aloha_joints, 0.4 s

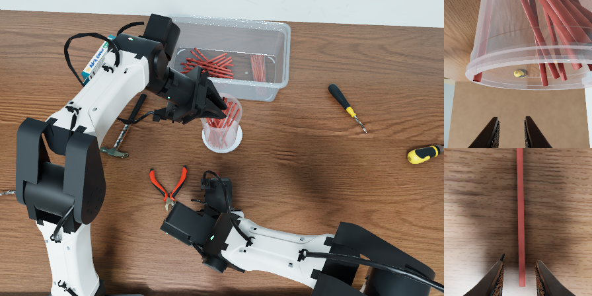R joints 66 100 49 -25 26 57, 204 13 32, 49 2 -87, 7 -100 1, 25. L joints -17 121 100 -59 50 -107, 391 14 163, -7 -78 -63, 100 -7 -3, 19. Camera 1 -2 858, 40 1 -91, 4 -100 0
[-0.304, 2.107, 1.741, -1.022, 0.874, -1.866, 0.19, 1.146, 1.746, 0.863, -0.441, 0.448, 1.002, 0.25]

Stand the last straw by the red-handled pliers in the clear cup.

[-0.272, 1.928, 1.746, -1.173, 0.671, -1.593, 0.19, 1.151, 1.783, 0.807, -0.350, 0.453, 1.008, 0.26]
